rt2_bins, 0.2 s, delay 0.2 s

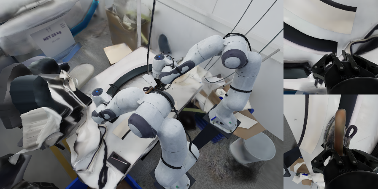R 508 -79 98, -2 2 -100, 100 -7 -2, 34. L 569 380 70, -1 0 -100, -32 95 0, 35. Camera 17 525 1139, 42 -38 -83, -67 -74 0

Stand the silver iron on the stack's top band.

0 128 128 128 128 128 128 255 128 128 128 128 128 128 154
